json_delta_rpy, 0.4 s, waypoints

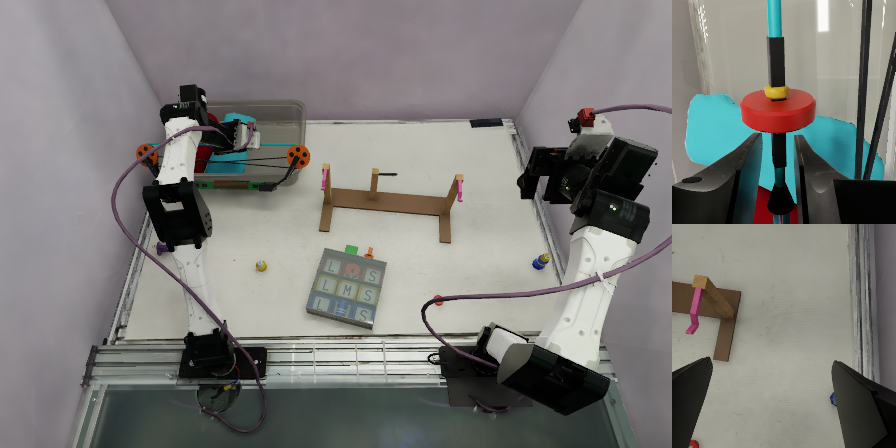R 291 -383 323, 86 1 -51, 1 -100 -1, 82. L 559 301 140, 38 -56 -73, -87 6 -50, 22. Camera -172 23 944, 51 2 -86, 0 -100 -2

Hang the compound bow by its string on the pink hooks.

{"right": {"position": {"x": 0.0, "y": 0.3, "z": 0.0}}, "left": {"position": {"x": 0.8, "y": -3.3, "z": 2.4}, "rotation": {"roll": -0.4, "pitch": -0.5, "yaw": -0.4}, "grip": 0.27}}
